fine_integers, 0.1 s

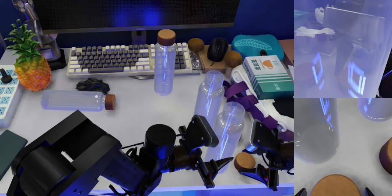R 294 -238 19, 32 62 -72, 88 -48 -2, 63. L 307 -164 71, 18 -97 -14, -98 -18 1, 62. Camera -25 56 625, 69 -8 -72, -11 -99 0
29440,-23800,1935,-22326,-13153,-8924,6265,30715,-16395,7134,14562,-12001,12580,6244

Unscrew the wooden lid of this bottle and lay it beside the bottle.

29462,-23805,4621,-22266,-13173,-8944,6384,30710,-16396,7130,14552,-12021,12595,2856
